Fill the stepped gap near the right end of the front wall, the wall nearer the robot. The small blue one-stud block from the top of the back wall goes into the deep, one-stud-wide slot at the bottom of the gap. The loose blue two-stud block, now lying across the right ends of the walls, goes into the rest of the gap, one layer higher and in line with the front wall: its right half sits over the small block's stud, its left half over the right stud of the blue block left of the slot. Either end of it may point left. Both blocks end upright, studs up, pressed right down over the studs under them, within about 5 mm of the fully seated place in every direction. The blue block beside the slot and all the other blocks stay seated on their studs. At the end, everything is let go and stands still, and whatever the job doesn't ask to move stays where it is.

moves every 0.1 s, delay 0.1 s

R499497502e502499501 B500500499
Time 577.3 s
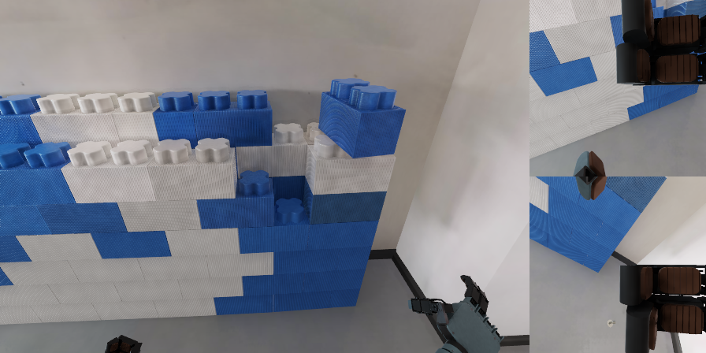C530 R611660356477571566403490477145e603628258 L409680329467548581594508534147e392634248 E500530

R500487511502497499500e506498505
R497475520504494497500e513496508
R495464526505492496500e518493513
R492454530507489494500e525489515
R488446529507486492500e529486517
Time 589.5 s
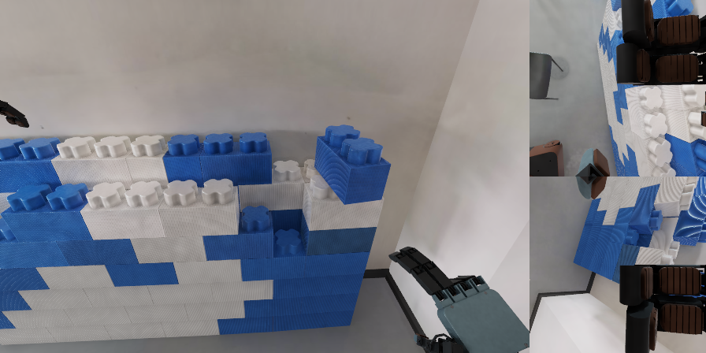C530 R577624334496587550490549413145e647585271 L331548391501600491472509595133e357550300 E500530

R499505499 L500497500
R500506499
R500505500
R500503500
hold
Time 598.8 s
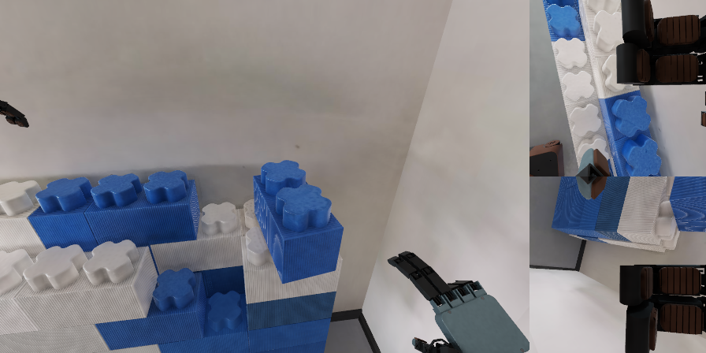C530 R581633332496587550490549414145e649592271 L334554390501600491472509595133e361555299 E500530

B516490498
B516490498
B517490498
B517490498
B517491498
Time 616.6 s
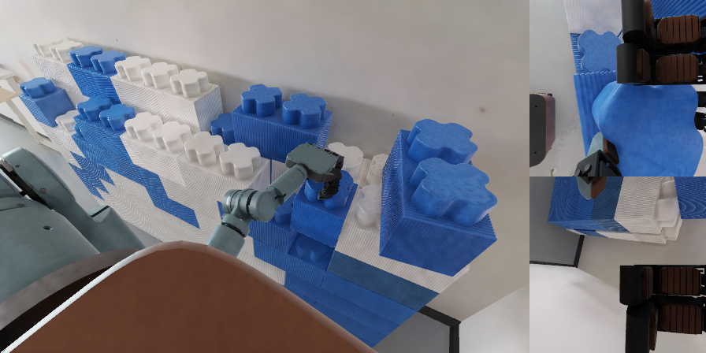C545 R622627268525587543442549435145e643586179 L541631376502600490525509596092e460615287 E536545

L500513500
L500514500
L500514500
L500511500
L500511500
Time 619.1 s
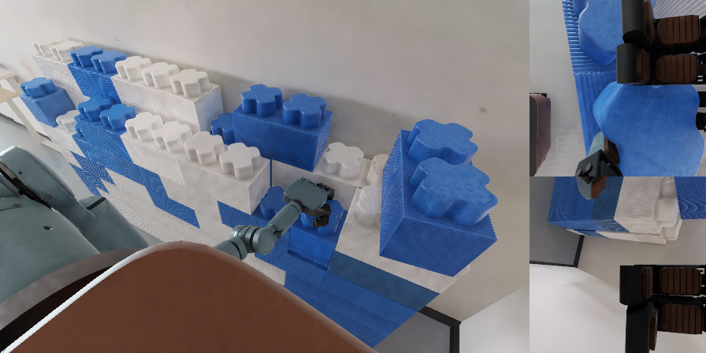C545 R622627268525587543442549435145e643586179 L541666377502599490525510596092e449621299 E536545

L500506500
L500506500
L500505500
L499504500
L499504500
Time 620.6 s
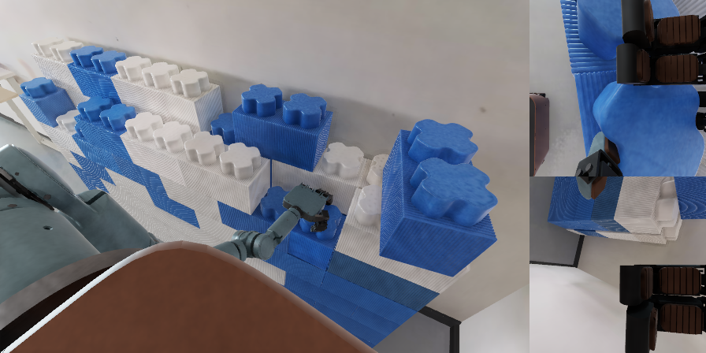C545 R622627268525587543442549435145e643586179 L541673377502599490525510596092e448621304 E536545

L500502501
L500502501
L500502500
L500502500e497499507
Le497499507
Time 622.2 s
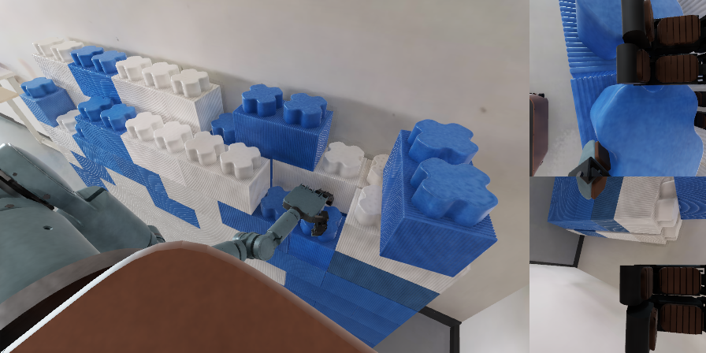C545 R622627268525587543442549435145e643586179 L541674377502599490525509596115e447620307 E536545

L499493499500500500505
L498488499500500500505
L498487498
L499486498
L499487498
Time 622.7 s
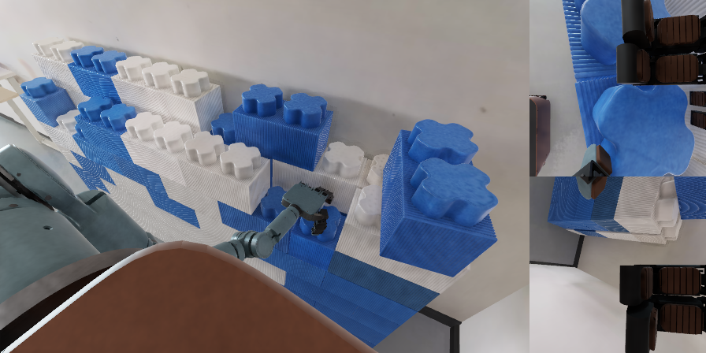C545 R622627268525587543442549435145e643586179 L539670376501600490526509596119e446621303 E536545

L498486499
L498487499
L497489496
L496488496
L495488496
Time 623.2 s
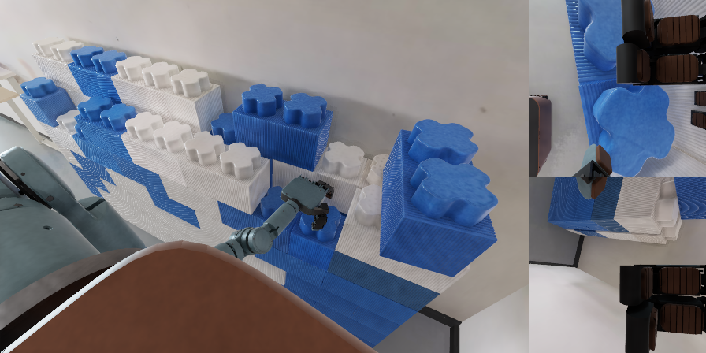C545 R622627268525587543442549435145e643586179 L538663376501600491525509596121e446622298 E536545

L495488495
L494488495
L494489496
L495490496
L498494497
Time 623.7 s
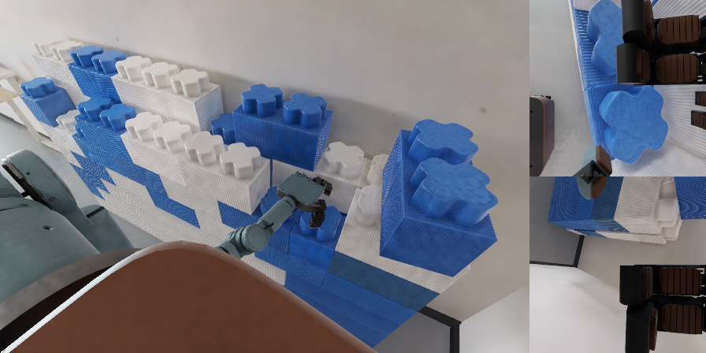C545 R622627268525587543442549435145e643586179 L535656373501600491526509596121e446622291 E536545

L500498499
hold
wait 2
L500494499502502500500e495501501
L499478496508506500500e485504503
L499460488516510501500e473507504
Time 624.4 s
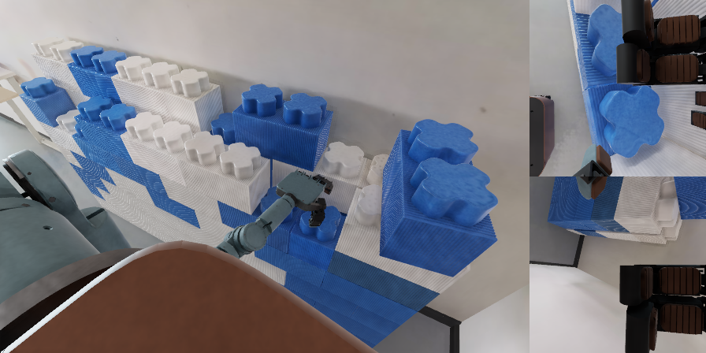C545 R622627268525587543442549435145e643586179 L535652373502600494528506596121e444623289 E536545

L500448475520515501500e465508506
L500442459520519499500e458507508
L499443447518520498500e457504508
L497451442516520498500e461501507
L495463450512516498500e467499509
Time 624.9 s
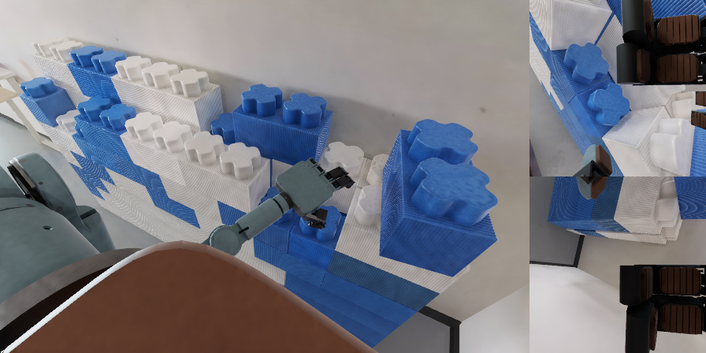C545 R622627268525587543442549435145e643586179 L534624353506596528556474579121e426626292 E536545

L495480468507510499500e481499505
L497492488503504499500e493499502
L500499498
Le503500496
Le503500495
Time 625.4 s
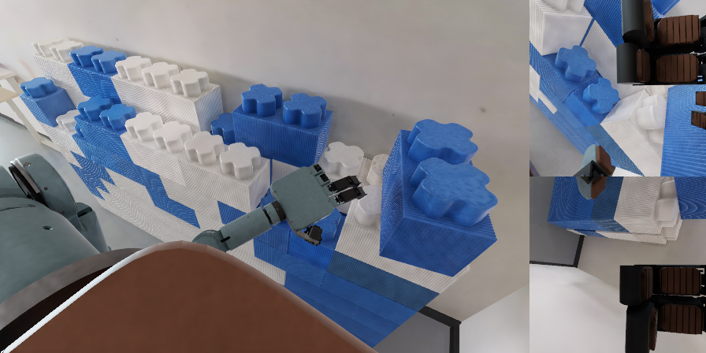C545 R622627268525587543442549435145e643586179 L533617341512593535565466568122e417626295 E536545

Le503500495
Le502500495
Le502500495
Le502500495
L500496504500499500500e504500497
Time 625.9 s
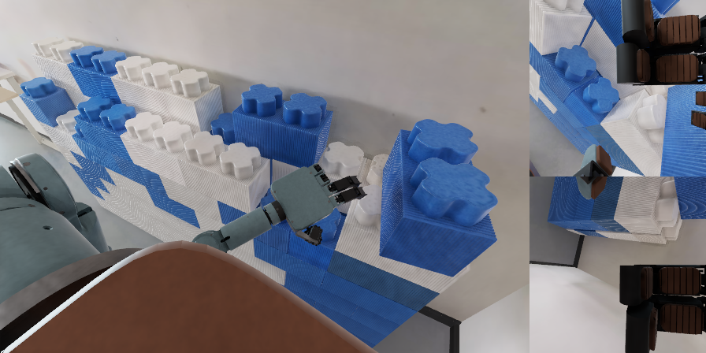C545 R622627268525587543442549435145e643586179 L533617341512593535565466568122e417626296 E536545

L501487516501496497500e509500502
L502475533504492494500e513499512
L501465547505488492500e519498519
L498456558504484489500e524496524
L495451564502482487500e529494528
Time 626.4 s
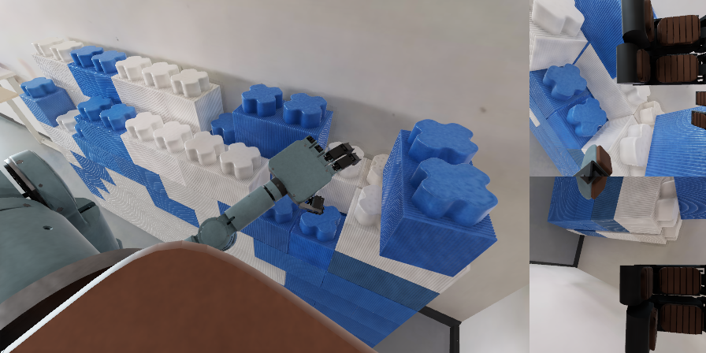C545 R622627268525587543442549435145e643586179 L533605358514589543550456575122e424625301 E536545

L486446572503479488500e533490531
L479447575499477487500e535486533
L474452573496476488500e537481534
L471457567493477490500e537476533
L470465560490478492500e537472532
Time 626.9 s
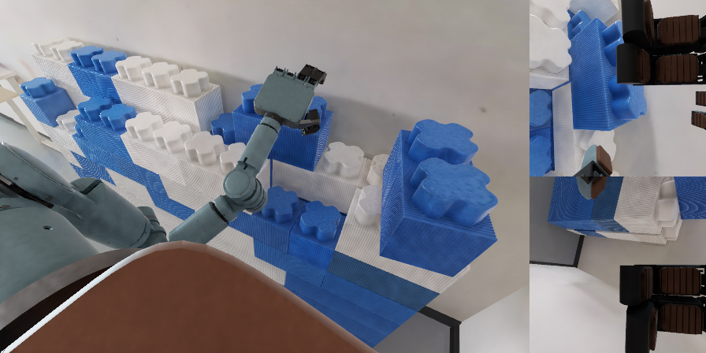C545 R622627268525587543442549435145e643586179 L522579398513587548503451587122e442618318 E536545

L472473550487480493500e535467530
L476481539484483495500e533464528
L482488528482486497500e530462525
L489491517481490499500e527460521
L494492507481494500500e524461517
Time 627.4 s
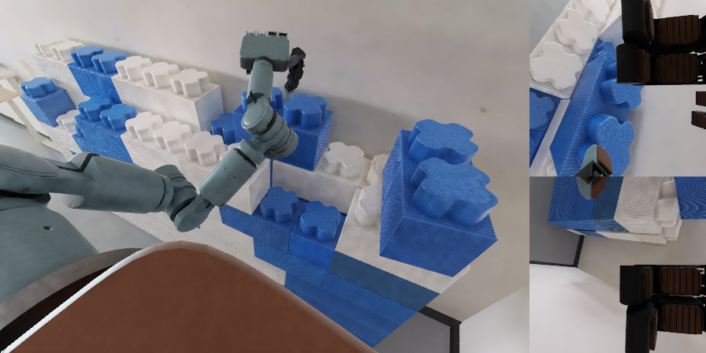C545 R622627268525587543442549435145e643586179 L508569421506597524469479593122e459601333 E536545

L498493499483497501500e520464513
L502495495485500502500e515469510
L504495492487501502500e512473507
L503496492491501502500e509479505
L502497495495501501500e504489502
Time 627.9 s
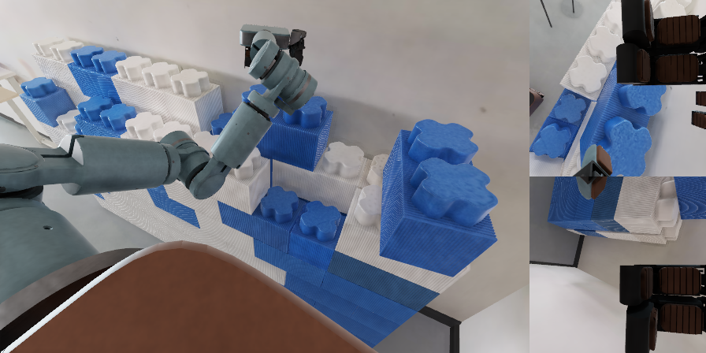C545 R622627268525587543442549435145e643586179 L507567420502600495465506593122e469584339 E536545

L501498499e502495501
hold
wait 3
B499499495
B498497489
B497496485
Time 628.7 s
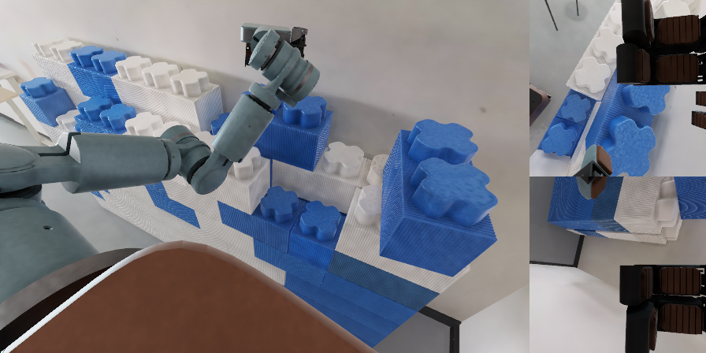C545 R622627268525587543442549435145e643586178 L507567419502600491465509593122e470582339 E536545

B496495481
B495495480
B495495479
B494495479
B495495479
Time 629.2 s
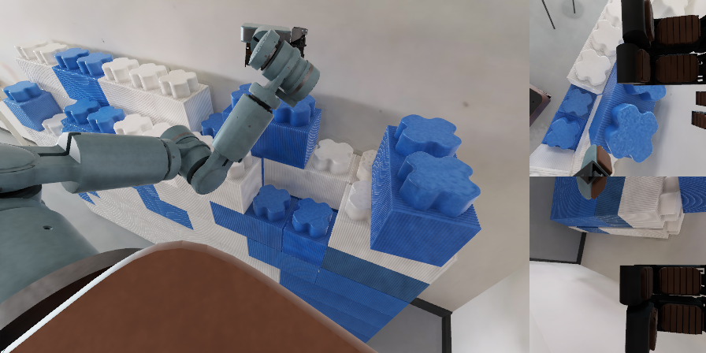C544 R620627263526587543441549436145e640586173 L507568416501600491466509594122e469582336 E536545

B495494479
B495494479
B495494479
B494495479
B495495479
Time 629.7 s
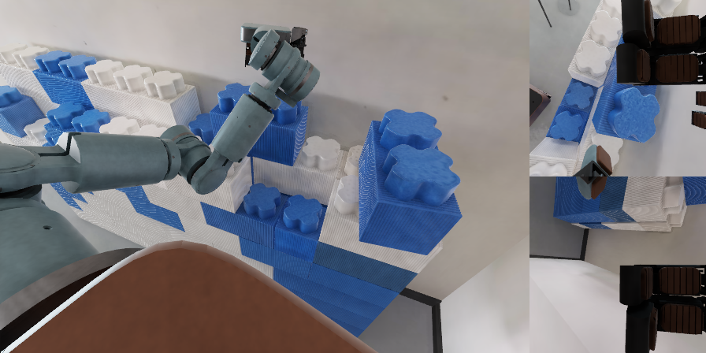C545 R620632266526587542440549437145e639591176 L509572420501600491468509594122e470587342 E536545

B495495479
B495495479
B495495479
B495494479
B495494479
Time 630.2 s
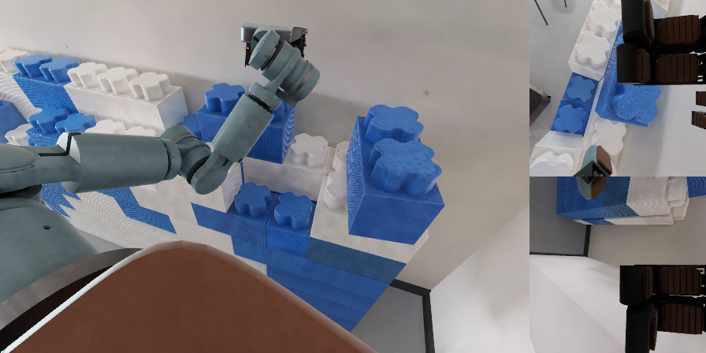C545 R622630263525587543442549435145e642589173 L507571414502600491465509593122e470585334 E536545

B495494479
B495495479
B495495479
B495495479
B494494479
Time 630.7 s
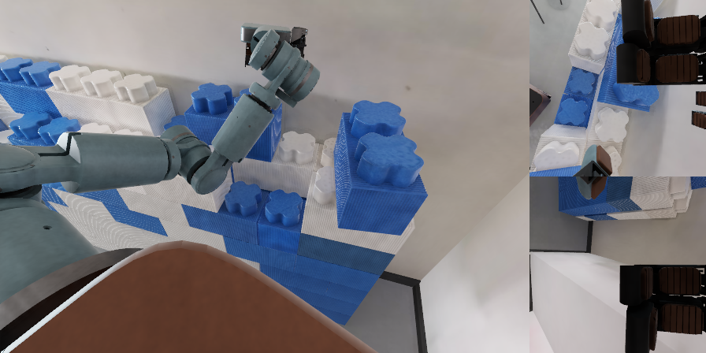C545 R625627265526587542441549436145e644586175 L513568418501600491467509594122e474582339 E536545

B494494479
B495494479
B495495479
B495495479
B495495479
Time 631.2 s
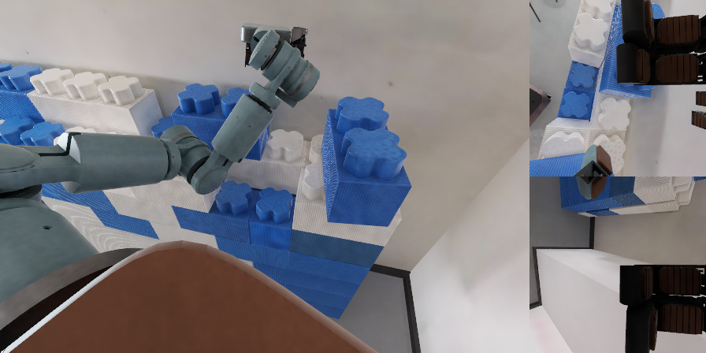C544 R626629264526587543441549436145e647588174 L512569415502600491466509594122e475584336 E536545

B495494479
B495494479
B495494479
B495495479
B495495479
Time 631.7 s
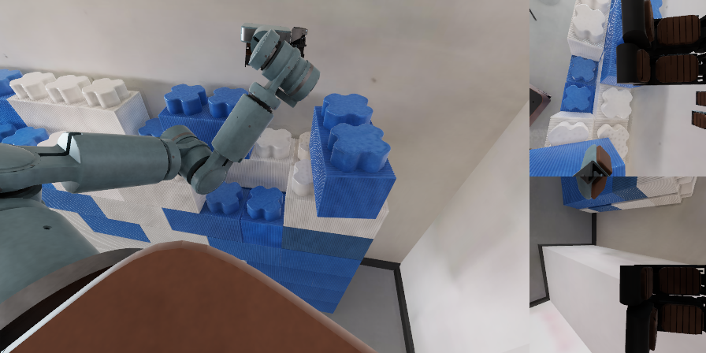C545 R618629261526587543441549436145e637588171 L505569414501600491467509594122e467584335 E536545

B495495479
B495494479
B495494479
B495494479
B495495479
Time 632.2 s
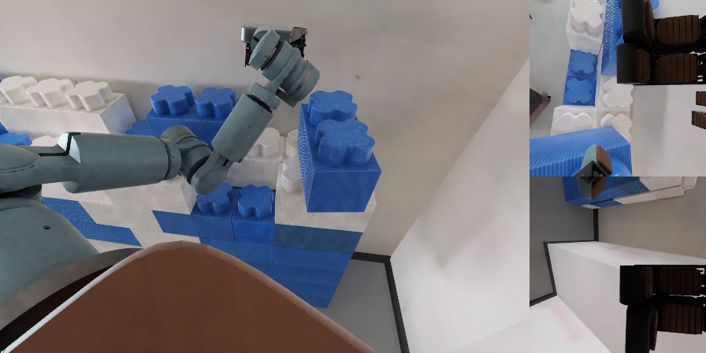C545 R621629264526587543441549436145e640588174 L508570416501600491467509594122e470584337 E536545

B495495479
B495495479
B495494479
B495494479
B495494479
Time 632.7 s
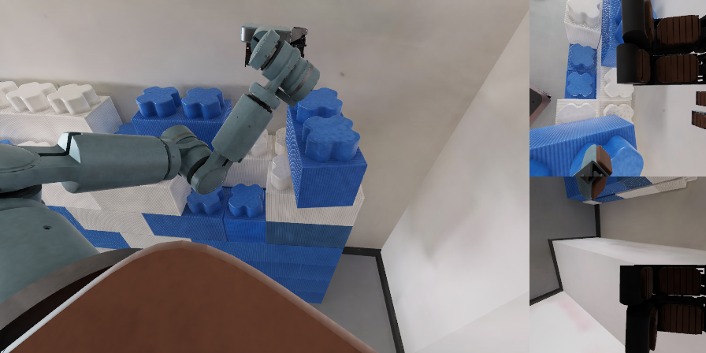C545 R623628265526587543441549436145e643588176 L509569417502600491466509594122e471583338 E536545

B495495479
B495495479
B495495479
B495494479
B495494479
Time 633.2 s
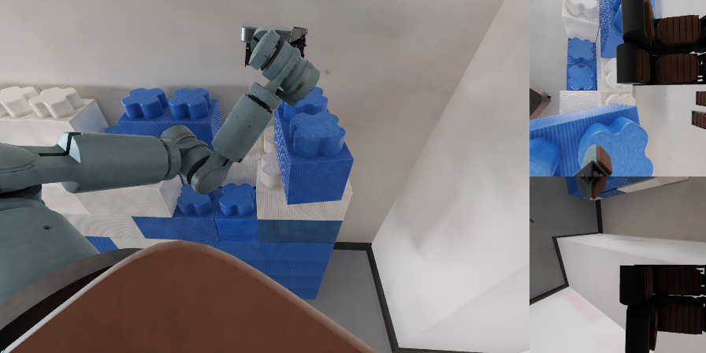C545 R625630266526587543441549436145e645589177 L511570418502600491466509594122e473585339 E536545

B496494479
B496495479
B496495478
B495495479
B495494479
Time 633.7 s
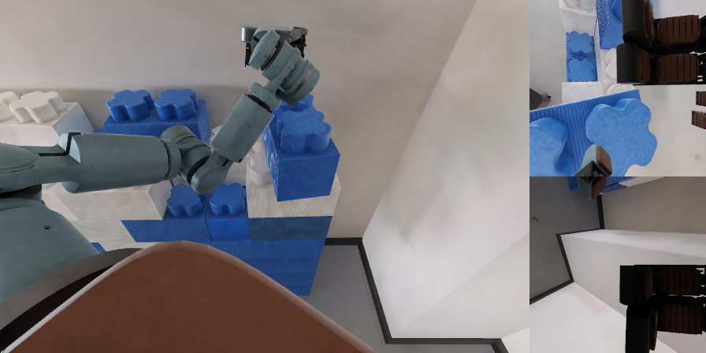C545 R624629266525587543442549435145e644589177 L509570417502600491465509593122e471584338 E536545

B495494479
B496496485
B498497490
B499498494
hold
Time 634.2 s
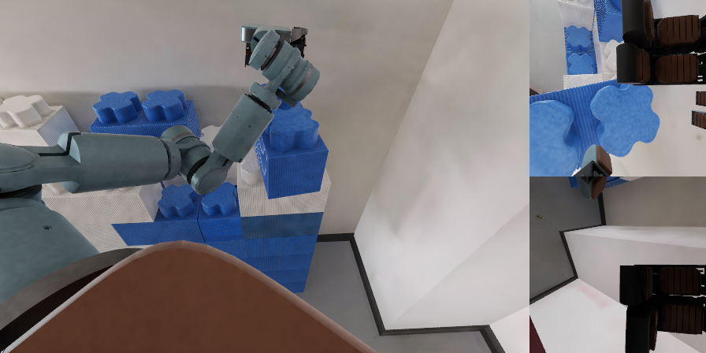C545 R621628265526587543441549436145e641588176 L508569417502600491466509594122e469583338 E536545

hold
hold
hold
L499505500
L499511500
L498514500
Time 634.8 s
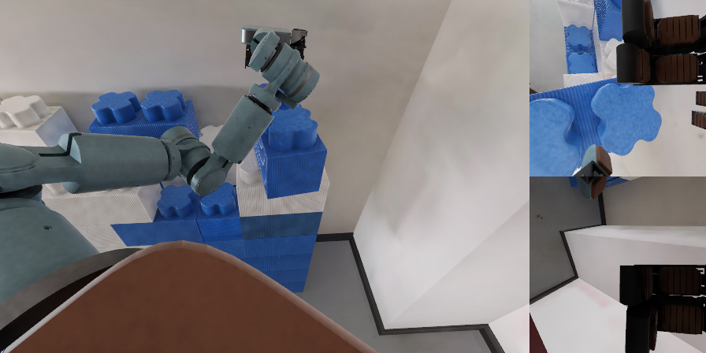C545 R621628265526587543441549436145e641588176 L508570417502600491466509594122e469584338 E536545

L498514500
L498514501
L498514500
L499512500501499500500
L500511500501499500505
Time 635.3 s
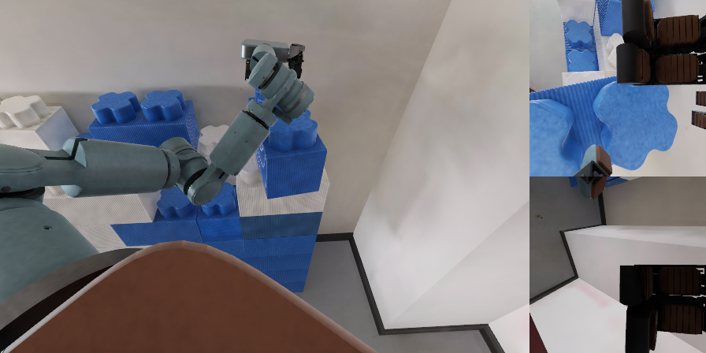C545 R621628265526587543441549436145e641588176 L507578417502600491466510594122e467590336 E536545

L499513500
L499514500
L500513500
L500512500
L500511500
